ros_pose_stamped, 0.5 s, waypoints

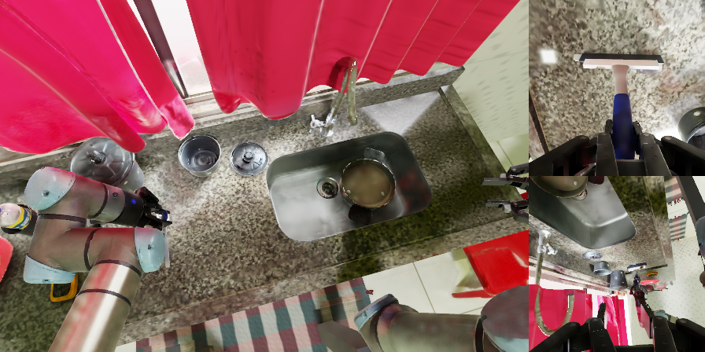R 354 -512 356, 39 82 -41, -89 45 5, 45. L 534 196 159, -3 -37 -93, 100 1 -4, 26. Camera 289 -16 919, 36 -9 -93, -25 -97 0
right_pose: {position: {x: 0.3542, y: -0.5123, z: 0.3563}, orientation: {x: -0.431, y: 0.721, z: 0.302, w: 0.452}}
right_gripper: {position: 0.0448}
left_pose: {position: {x: 0.5338, y: 0.1960, z: 0.1586}, orientation: {x: 0.690, y: 0.699, z: -0.145, w: 0.119}}
left_gripper: {position: 0.0263}

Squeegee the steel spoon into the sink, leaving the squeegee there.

right_pose: {position: {x: 0.3540, y: -0.5122, z: 0.3563}, orientation: {x: -0.431, y: 0.720, z: 0.303, w: 0.452}}
right_gripper: {position: 0.0447}
left_pose: {position: {x: 0.5327, y: 0.1616, z: 0.1567}, orientation: {x: 0.688, y: 0.699, z: -0.153, w: 0.119}}
left_gripper: {position: 0.0000}
